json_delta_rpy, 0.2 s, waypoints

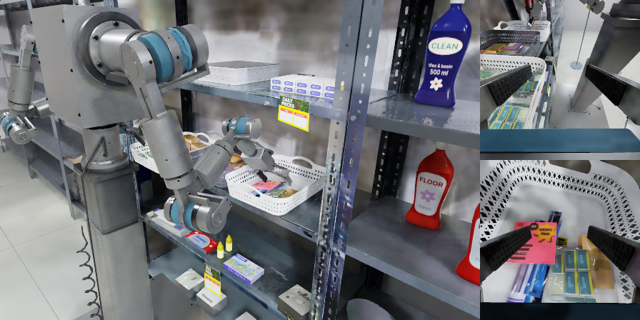R 517 -267 30, 69 1 -72, 18 -97 16, 93. L 202 219 112, 11 -89 -45, -99 -12 0, 93. Camera -352 -954 551, 65 67 -37, 72 -69 1

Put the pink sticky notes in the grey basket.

{"right": {"position": {"x": -16.8, "y": 35.0, "z": 24.8}, "rotation": {"roll": 0.4, "pitch": 0.1, "yaw": 0.6}, "grip": 0.99}, "left": {"position": {"x": -1.5, "y": -1.1, "z": -1.3}, "rotation": {"roll": -0.1, "pitch": 0.0, "yaw": -0.2}}}
